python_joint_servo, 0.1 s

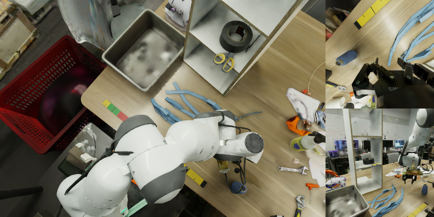R joints -4 32 -22 -121 29 150 -12, 506 -266 131, 2 2 -100, 60 80 2, 66. Camera 224 -94 1320, 19 15 -97, 64 -77 1
arm.servo_j([-0.073, 0.566, -0.392, -2.114, 0.512, 2.620, -0.213])
arm.gripper.move(0.066)

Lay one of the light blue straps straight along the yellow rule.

arm.servo_j([0.035, 0.673, -0.402, -2.078, 0.583, 2.667, 0.081])
